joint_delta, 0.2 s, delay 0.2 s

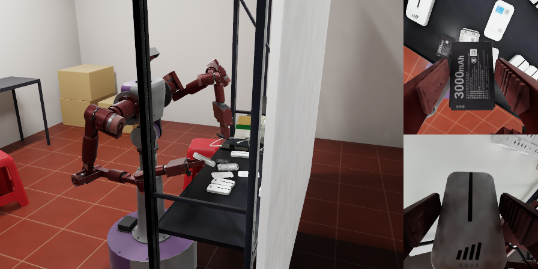R joints 73 -96 -71 -118 100 39 75, 444 -303 151, 92 32 24, -27 94 -22, 63. L joints -30 106 11 -61 -117 91 -109, 477 -52 200, 12 10 -99, 58 -81 -1, 48. Camera 938 -1681 816, -32 88 -34, 94 34 0

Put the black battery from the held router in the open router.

R500500500500500500500459 L539492583283670381398497
